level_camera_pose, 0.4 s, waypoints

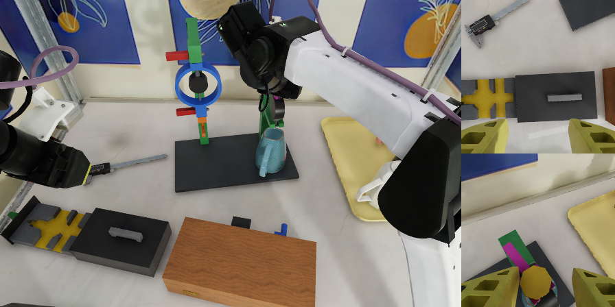R 107 337 546, 36 57 74, 90 -1 -43, 37. L -277 363 319, 12 89 44, 96 0 -27, 44. Camera 606, -1 71 70, 100 1 0
R527584386536557574590499457037 L431591330512589544596500473044

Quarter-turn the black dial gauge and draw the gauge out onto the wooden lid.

R532581373524570567591508459072
